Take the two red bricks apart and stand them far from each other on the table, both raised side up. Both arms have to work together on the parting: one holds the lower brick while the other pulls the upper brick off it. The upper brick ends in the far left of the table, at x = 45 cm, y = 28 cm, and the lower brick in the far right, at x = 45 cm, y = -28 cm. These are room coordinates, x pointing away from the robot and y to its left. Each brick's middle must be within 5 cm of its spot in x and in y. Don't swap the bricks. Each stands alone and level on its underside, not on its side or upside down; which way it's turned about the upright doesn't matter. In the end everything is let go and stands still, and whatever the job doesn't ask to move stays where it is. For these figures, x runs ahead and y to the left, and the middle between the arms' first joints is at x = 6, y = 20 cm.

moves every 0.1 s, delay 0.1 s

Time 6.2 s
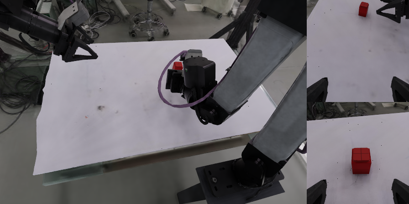C555 R538598351495541591600500505072 L468578347578558523534492406072

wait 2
R500505501
R500508503
R501517509
R500521516
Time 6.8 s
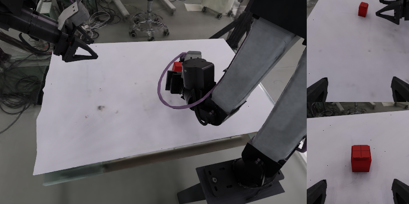C555 R539601351496543590600499505072 L468578347578558523534491406072

R497519523
R495513527504498503500
R493505525505498504500
R493503521504497503500
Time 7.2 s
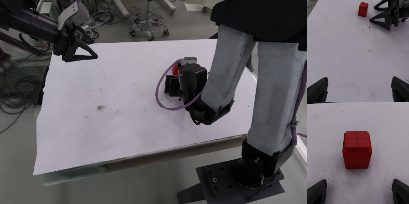C555 R540610356498544590600497504072 L468578347578558523534491406072

R493501516502497503500
R495502512501497502500
R496502508
R497502505
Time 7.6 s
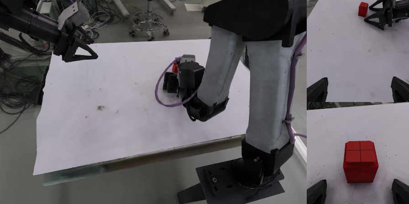C555 R539610360497542591600500504072 L468578347578558523534491406072

R497502504
R498502503
R498502503
R498502503
